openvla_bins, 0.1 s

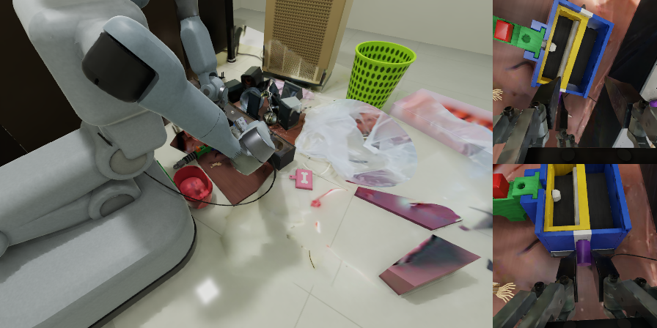R -90 -90 1244, -45 15 88, 72 -51 46, 15. L -129 -177 1208, 2 42 91, 43 -82 37, 46. Camera 893, 0 -68 -74

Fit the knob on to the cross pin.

128 128 128 128 128 128 0 131 124 130 132 134 141 114
